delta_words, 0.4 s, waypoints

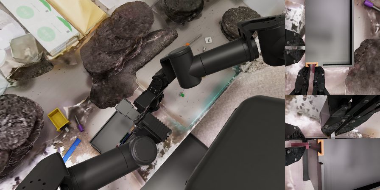R -6 904 207, -30 87 -39, -78 0 63, 14. L -16 857 142, -20 97 16, 62 0 78, 8. Camera 946, 0 95 31, 100 0 0

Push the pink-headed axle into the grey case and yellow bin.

R left 1 near 2 tipnear 1 open 14 L right 0 tipaway 0 open 14
